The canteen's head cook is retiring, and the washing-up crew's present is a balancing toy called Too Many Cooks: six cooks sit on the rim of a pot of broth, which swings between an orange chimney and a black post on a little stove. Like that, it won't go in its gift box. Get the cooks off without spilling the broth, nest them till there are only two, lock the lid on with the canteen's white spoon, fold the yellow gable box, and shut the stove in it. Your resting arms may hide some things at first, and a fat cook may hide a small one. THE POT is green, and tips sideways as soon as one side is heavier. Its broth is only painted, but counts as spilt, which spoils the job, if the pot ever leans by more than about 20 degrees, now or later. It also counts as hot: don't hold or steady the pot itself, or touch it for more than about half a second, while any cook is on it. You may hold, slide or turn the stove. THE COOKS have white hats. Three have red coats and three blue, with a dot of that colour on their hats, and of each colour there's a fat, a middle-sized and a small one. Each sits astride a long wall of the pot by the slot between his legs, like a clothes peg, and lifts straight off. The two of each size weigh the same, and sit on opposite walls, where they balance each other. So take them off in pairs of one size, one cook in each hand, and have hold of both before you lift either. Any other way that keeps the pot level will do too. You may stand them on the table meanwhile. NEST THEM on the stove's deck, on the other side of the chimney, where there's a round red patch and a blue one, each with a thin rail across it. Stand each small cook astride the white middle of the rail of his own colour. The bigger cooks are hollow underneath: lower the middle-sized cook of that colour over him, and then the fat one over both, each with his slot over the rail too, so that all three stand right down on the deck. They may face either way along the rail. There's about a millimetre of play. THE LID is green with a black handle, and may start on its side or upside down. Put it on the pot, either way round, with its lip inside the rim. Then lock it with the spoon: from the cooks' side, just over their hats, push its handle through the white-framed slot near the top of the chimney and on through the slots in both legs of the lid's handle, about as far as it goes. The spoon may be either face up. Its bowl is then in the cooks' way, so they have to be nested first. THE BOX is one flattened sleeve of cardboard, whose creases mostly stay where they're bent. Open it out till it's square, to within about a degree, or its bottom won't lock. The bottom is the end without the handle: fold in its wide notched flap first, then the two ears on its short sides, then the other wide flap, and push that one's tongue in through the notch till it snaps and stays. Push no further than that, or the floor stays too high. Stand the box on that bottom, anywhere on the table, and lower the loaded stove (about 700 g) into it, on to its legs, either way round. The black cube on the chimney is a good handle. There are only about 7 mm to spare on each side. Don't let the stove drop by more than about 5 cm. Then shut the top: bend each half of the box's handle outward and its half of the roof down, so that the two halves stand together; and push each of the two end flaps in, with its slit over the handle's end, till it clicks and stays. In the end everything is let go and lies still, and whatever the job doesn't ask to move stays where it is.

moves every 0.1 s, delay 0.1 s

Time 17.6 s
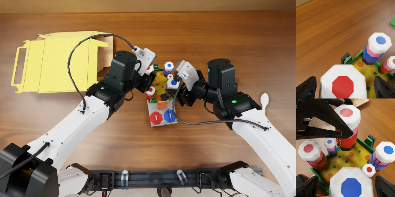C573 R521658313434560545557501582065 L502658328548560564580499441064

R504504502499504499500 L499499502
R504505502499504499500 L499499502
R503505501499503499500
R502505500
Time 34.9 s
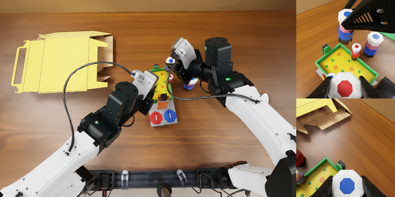C573 R520653331436555554561494579031 L504650309551549570581500441031

R540480517506511502490 L467486515504489498490
R538490501502506501490 L469504504499493500490
R531496483499499501490 L475519490496499502490
R525499468498493501490 L479531477492504504490
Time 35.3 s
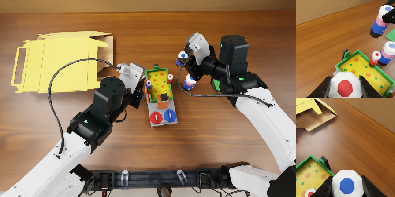C573 R531650333442555560569494572031 L494646313545546577587499450031

R513496476501491501490 L487529479493505504490
R513496476502491501490 L489527479493506503490
R517499472500491501490 L487527477494507503490
R522501468499491501490 L484531474492507503490
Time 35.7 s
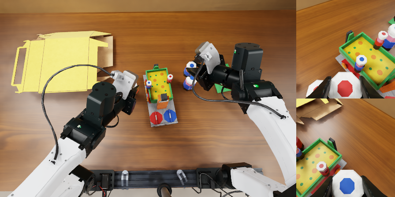C573 R539652322439560553566501575031 L488655308544554572585499448031

R521503470501491501490 L485533473492507503490
R519508471502490501490 L487534474493508503490
R512506480504491501490 L492526479495507502490
R507514489505492501490 L494529482496507501490
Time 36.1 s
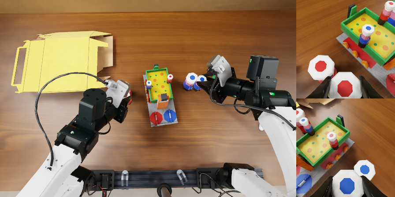C573 R546656314438563547563505577031 L483663303545560566584498445031

R505523493505493502490 L495533483496506501490
R504534495504495502490 L496538485496505501490
R502540497503496502490 L499538487497504501490
R499529498501497502490 L500530489497503500490
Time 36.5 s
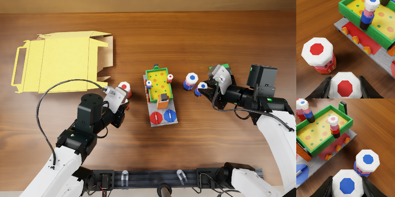C573 R548666311436561547560501580031 L481673301547561564582497442031

R499527497499497502490 L500527488496503500490
R500524500501498502490 L500523490497502500490
R500527500501498502490 L501523491498502500490
R500519498500498503490 L500520490497502501490
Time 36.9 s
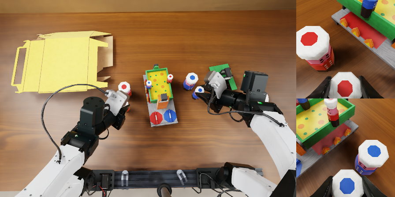C573 R547674311436561546559502581031 L481678300548562563581497442031

R499515498500498502490 L500515492497502500490
R499512499 L501510494499502500490
R499514499 L501510495
R499514498 L501510493
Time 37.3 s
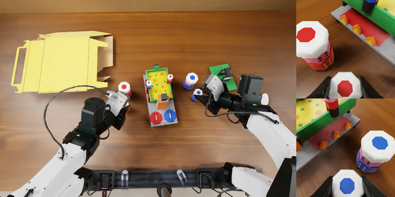C573 R547679311436561546559502581031 L481680301548561563581497441031

R499510498 L501510493
R499509498499498502490 L501509494499501500490
R498509499 L502508495500501499490
R498510500 L502508495
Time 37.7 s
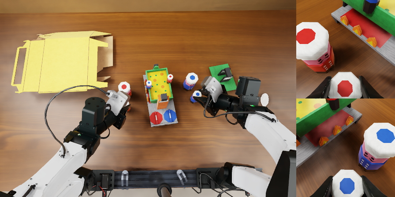C573 R547682311436562545559503581031 L481680301548560564581498441031

R498509499500499501490 L501510494
R499507498 L501509493
R499504499 L501508493
R500503500 L501506493
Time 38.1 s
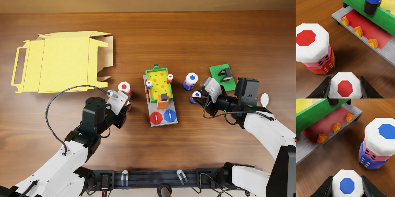C573 R547684311436562545559503580031 L481681302548560564581498441031

R499503500 L501507493
R499503500 L501506493
R499503499 L501506493
R499502499 L501504495
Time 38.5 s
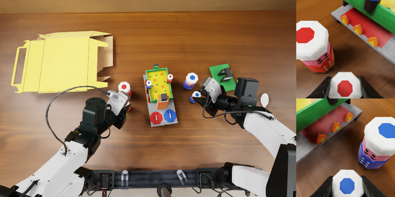C573 R547684311436562545559503580031 L481682301548561563581498441031

R499500499 L501502497
hold
hold
hold
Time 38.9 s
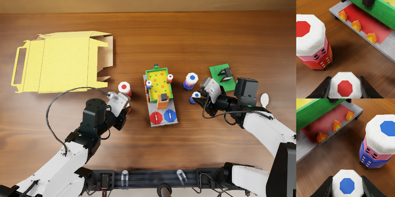C573 R547685311435562545559504581031 L481683300548561562581497441031

hold
hold
R500500500501500500515 L500499500501500500515
R500500500501500500515 L500499500501500500515
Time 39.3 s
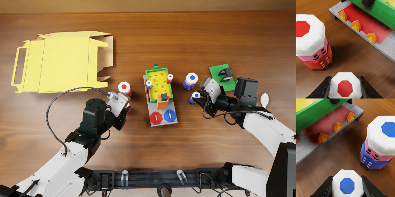C573 R547684311435561545559504581033 L481683300548561562580497441033

R501500500500500500510 L500499500501500500510
hold
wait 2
R502490504502500499500 L500489504502500500500
R503480509504500499500 L501478508504500499500
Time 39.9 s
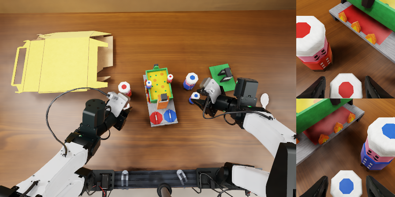C573 R547684310434561544558504581045 L481682300549560563580497441044

R505469510506500498500 L500471505504500499500
R508459512509500498500 L499464504504500499500
R498456514508500498495 L507461507504499499494
R487457516507501497495 L515459512503499499494
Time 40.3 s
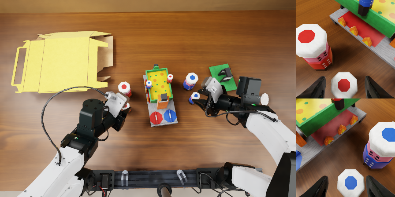C573 R547679309434562543558506581044 L481676299549560563580497441043

R476461519506502498500 L522465519502498501500
R470466519504503499500 L524473522501497501500
R473472520502504499500 L522483522499496502500
R483478518502506499500 L512491517498495503500
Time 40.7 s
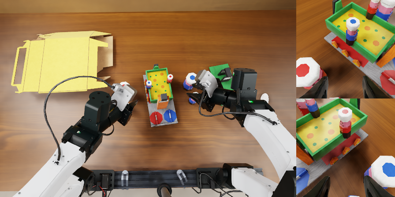C573 R539671312433561543555502583040 L489667303552558563578498438039

R486480518502506499500 L510490516499495502500
R487483516501505499500 L510489516499495502500
R486482517502504499500 L512489516499496502500
R489485516502504499500 L510490515500496502500
